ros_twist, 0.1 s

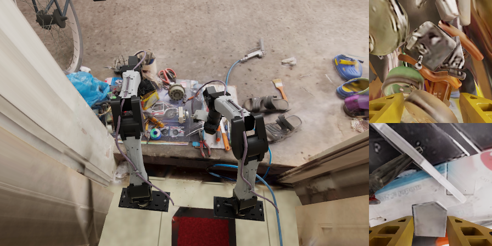R 357 -71 39, 0 0 -100, 97 -26 0, 28. L 508 275 79, 30 -10 -95, 56 -79 26, 51. Camera -132 33 924, 50 3 -87, 9 -100 2

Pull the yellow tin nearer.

right_twist: {linear: {x: 0.000, y: 0.000, z: 0.000}, angular: {x: 0.05, y: 0.02, z: 0.00}}
right_gripper: {position: 0.000}
left_twist: {linear: {x: 0.000, y: 0.000, z: 0.000}, angular: {x: 0.00, y: 0.00, z: 0.00}}
left_gripper: {position: 0.066}
